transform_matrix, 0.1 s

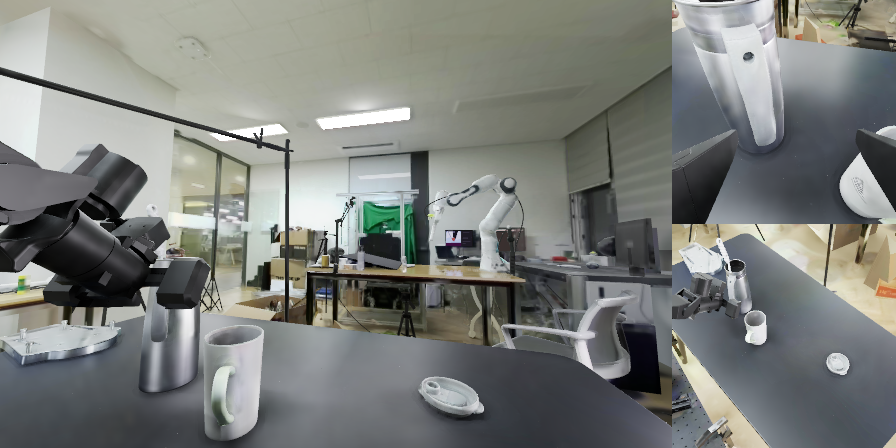R 358 123 172, 78 31 -54, 37 -93 0, 85. Camera 108 -278 263, 91 41 8, 41 -91 1
matrix: 0.500 0.370 0.783 0.358 0.199 -0.929 0.312 0.123 0.843 0.000 -0.538 0.172; gripper: 0.085

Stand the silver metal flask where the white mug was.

matrix: 0.463 0.401 0.791 0.366 0.197 -0.916 0.349 0.134 0.864 -0.006 -0.503 0.183; gripper: 0.086
